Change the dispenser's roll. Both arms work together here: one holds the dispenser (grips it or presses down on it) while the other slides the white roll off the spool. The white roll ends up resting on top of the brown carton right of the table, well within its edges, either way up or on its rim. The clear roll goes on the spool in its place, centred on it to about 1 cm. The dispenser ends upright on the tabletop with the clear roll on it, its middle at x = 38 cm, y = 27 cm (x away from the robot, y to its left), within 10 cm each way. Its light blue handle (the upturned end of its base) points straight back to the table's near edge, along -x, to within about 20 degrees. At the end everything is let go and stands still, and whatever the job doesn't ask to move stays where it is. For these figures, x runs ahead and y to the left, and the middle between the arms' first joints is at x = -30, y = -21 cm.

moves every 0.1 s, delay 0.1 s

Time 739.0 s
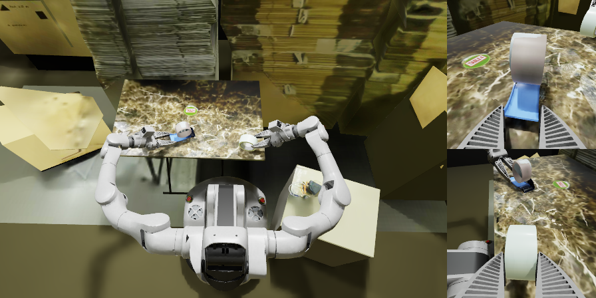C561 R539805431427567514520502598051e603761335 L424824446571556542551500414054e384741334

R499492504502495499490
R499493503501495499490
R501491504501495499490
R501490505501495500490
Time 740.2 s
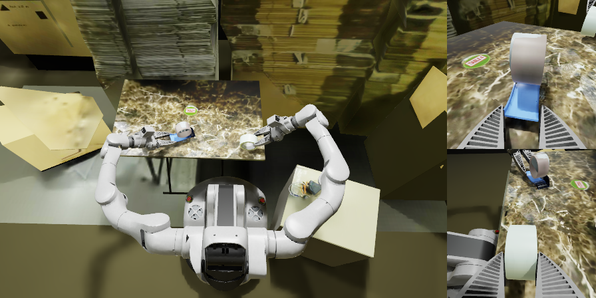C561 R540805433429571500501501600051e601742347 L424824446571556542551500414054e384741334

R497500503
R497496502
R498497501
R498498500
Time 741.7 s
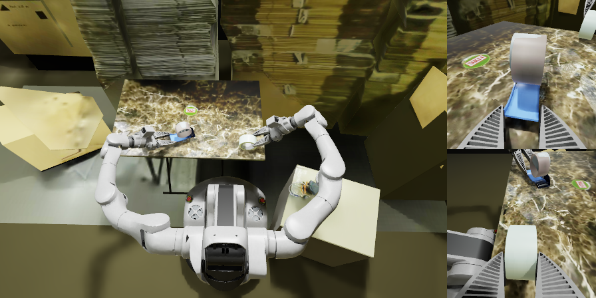C561 R539808434429570500500500600051e599742348 L424824446571556542551500414054e384741334

R500505499500500500540e502495500
R501503499500500500540e502494500
R501497503501500499536
R500497503501500500513
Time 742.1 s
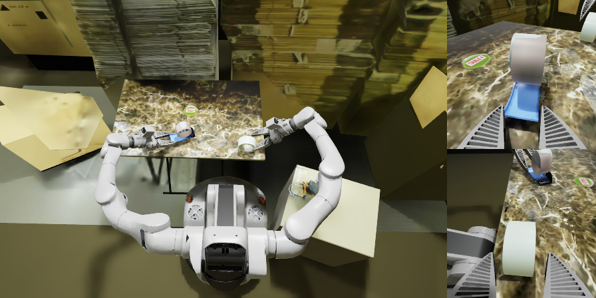C561 R539810433429570500500500600086e600742348 L424824446571556542551500414054e384741334

R500500501500500500506
R501502499
R501502499
R501502499
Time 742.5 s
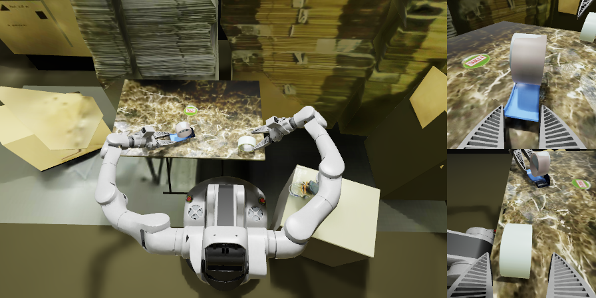C561 R539810434429570500500500600094e600741349 L424824446571556542551500414054e384741334

hold
hold
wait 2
R501496500500500500525 L501492498
R503493500500500500525 L502483497500499500490
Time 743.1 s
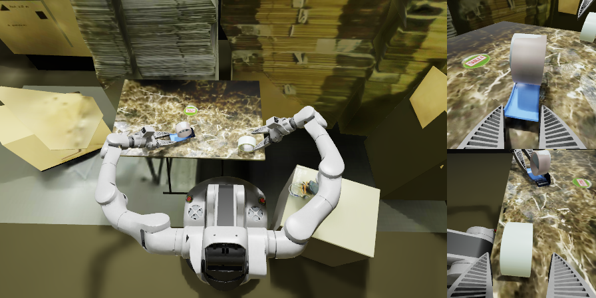C561 R539810434429570500500500600099e600741349 L425823446571556542551500414054e383740333

R508485501500500500515 L504489495500495500490
R511479501 L506500491500491500490
R513470501501502500500 L505513488499493500490
R514462500502503501500 L502519488498496501490
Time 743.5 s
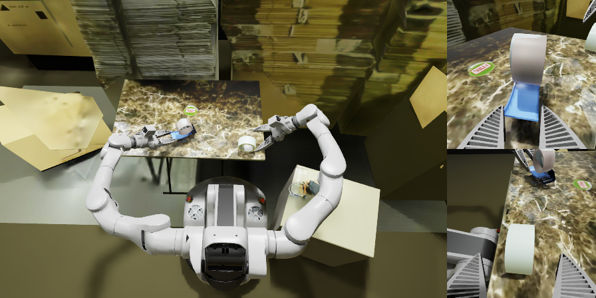C561 R542805433429570499499501600118e601738348 L427818445568555549558501418054e379737326

R506471498502505502500 L501517494
R498485496502507503500 L501514496
R494493494502507503500 L500509499
R495495494501508503500 L500504500
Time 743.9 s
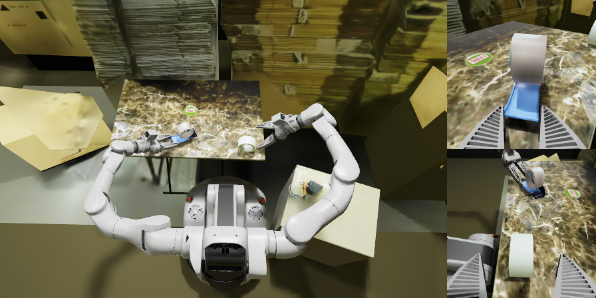C561 R542796431427568506506498600118e609733341 L427824443567556550560500420054e378738323

R494494494501508503500
R494494493502508503500e518492477 Le501506498
R489495493502509504500e517494475 Le501507498
R483492495503510504500 L500509495
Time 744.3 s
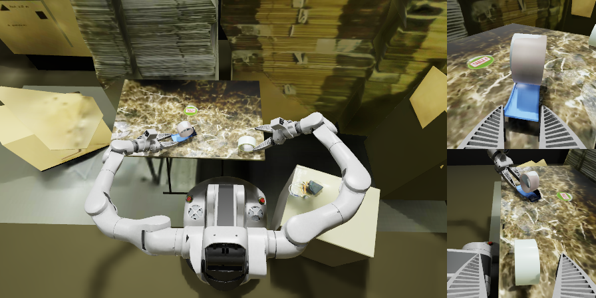C561 R538796428425565515517496599118e617732332 L428823444567555550560500420054e378739323

R481495493503510504500 L499503498
R481497491503510504500
R471500491503512505500
R461502492503514506500
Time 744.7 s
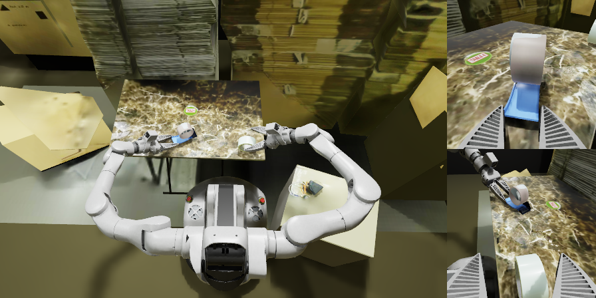C561 R529793427424558530531492595118e622732323 L428824443567556550560500420054e378740323

R450506491503516507500
R444508492503517507500
R438510492503516507500
R432510492503515508500
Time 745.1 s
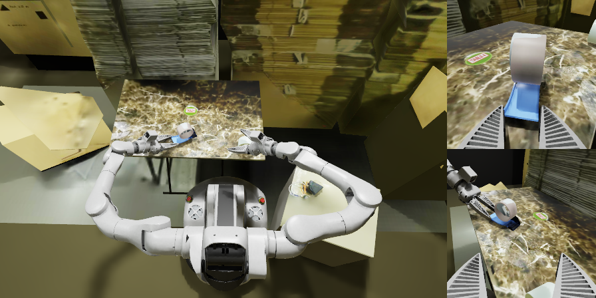C561 R510794426429549552554491583118e622736320 L427824443567556550560500420054e378740323

R431509492503514508500
R433509491503514508500e466540537
R435510492503513508500e456548536 Le501506498
R438517491501512508500 Le501506498
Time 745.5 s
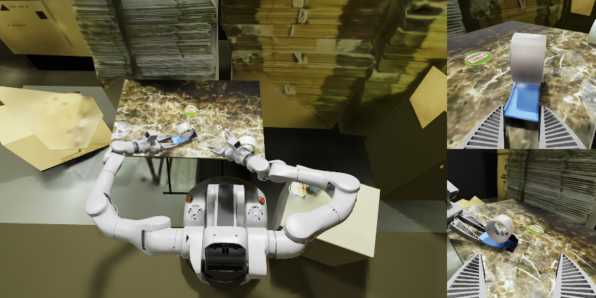C561 R486796428439537570573492567118e612747332 L427824443566555550560500420054e378740323

R443516498502511506500 L502506497
R444512502502510506500
R449515507502509506500e438548506 L499498502
R454517512502509505500e439547495 L499497502
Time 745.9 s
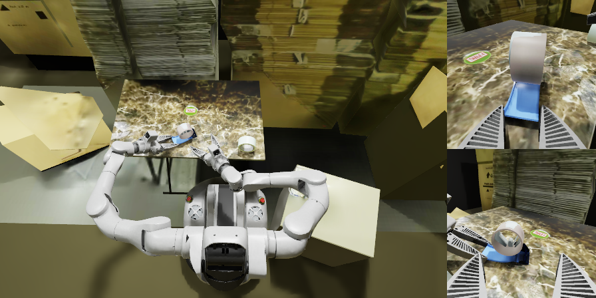C561 R465802430449529581584496554118e591764343 L428825443567556549560500420054e378741322

R467522508500507503500 L499498501
R474517504500505502500
R487506503501503502500
R494500501e492509494
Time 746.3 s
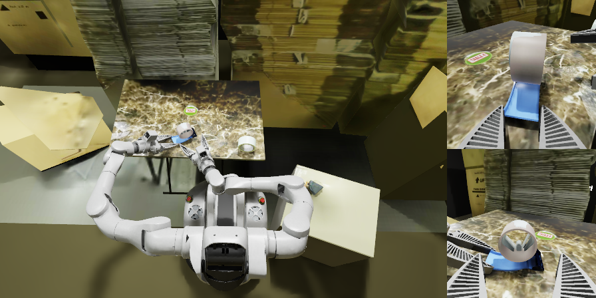C561 R453808434456526586589499546118e573776342 L427825443567556550560500420054e378741322

Re499505495
hold
hold
hold
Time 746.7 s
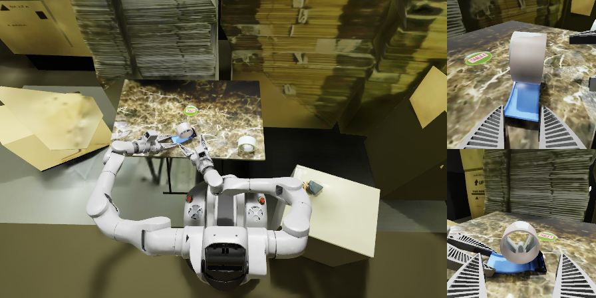C561 R452808434456525586589500545118e571778340 L427825443567556550560500420054e378741322

hold
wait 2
R495504509
R489509518
R486509522500501500500
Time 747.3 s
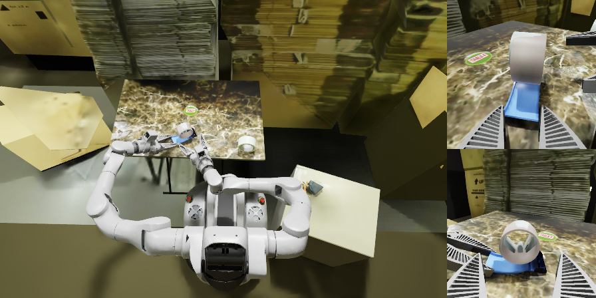C561 R451810436456526586589499546118e569778341 L427825443567556550560500420054e378741322

R485506522e474509495
R485503521e476508494
R488508516
R490504513499500499496
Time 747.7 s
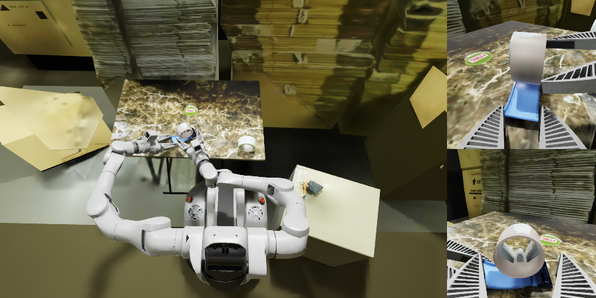C561 R446812446457525587589499545118e561780340 L427825443567556550560500420054e378741322

R492499512
R495498508e491502497
R498498504e495504495
R499503499500500500494
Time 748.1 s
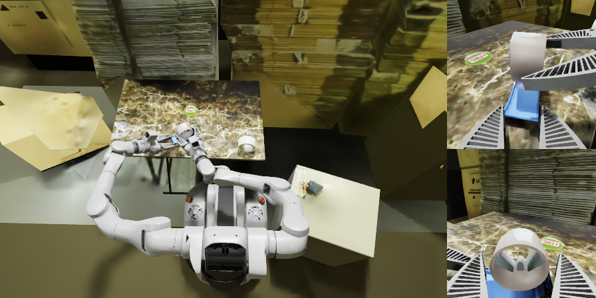C561 R444811450457526587590499544114e556780340 L427825443567556550560500420054e378741322

R499503499500500500494
R499500500500500500488
R499499500500500500488
R500499500500500501488
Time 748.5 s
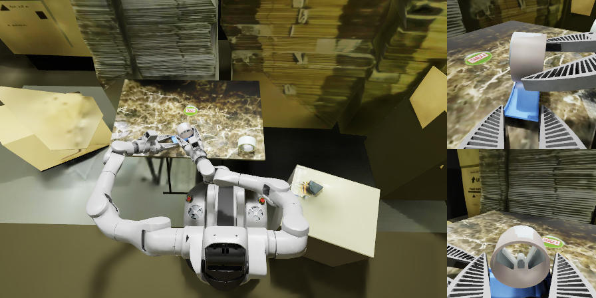C561 R443812450457526587590498545100e556781339 L427825443567556550560500420054e378741322

R500499500500500500488
R500500500500500500488
R500500500500500500488
R500500500500500500494
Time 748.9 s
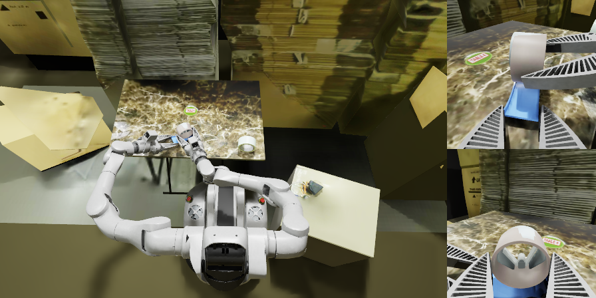C561 R443812450457526587589499545094e556781339 L427825443567556550560500420054e378741322

R501500500500500500494
R501500500500500500494
R500500500500500500504
hold
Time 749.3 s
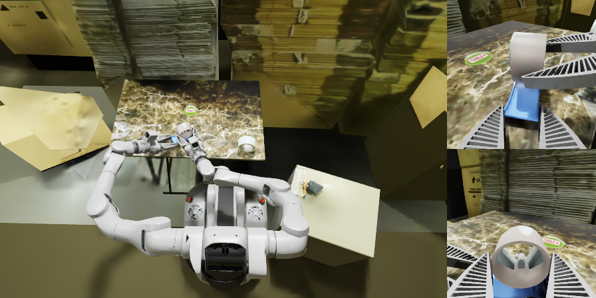C561 R443812450457526587589499545094e556781339 L427825443567556550560500420054e378741322

hold
R505498492
R509497483
R515500473
R517504467
R522502467e524516477
